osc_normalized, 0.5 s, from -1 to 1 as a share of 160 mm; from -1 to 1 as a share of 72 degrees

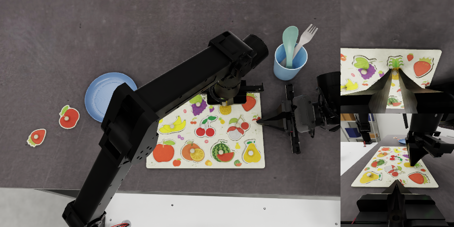R 266 -110 13, -3 93 -37, 100 3 0, 0. L 317 -19 18, -3 4 -100, 4 -100 -4, 16. Camera -3 1 842, 33 14 -93, 4 -99 -13

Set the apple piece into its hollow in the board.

[0.000, 0.000, 0.000, 0.002, -0.001, 0.000, 1.00, -0.004, -0.002, 0.027, -0.002, 0.002, -0.001, 0.48]
